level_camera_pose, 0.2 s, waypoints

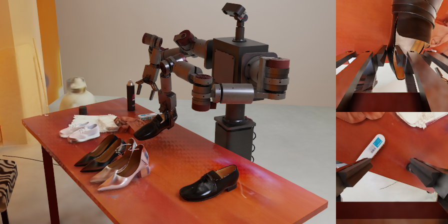R -147 725 2238, -27 96 -8, -85 -20 49, 82. L 6 711 1804, 6 91 42, -75 -24 62, 19. Camera 840, 0 34 94, 100 0 0
R463681809473596492415480549082 L501678701506591542425476562019

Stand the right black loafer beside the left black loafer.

L513679684517588545430478568000
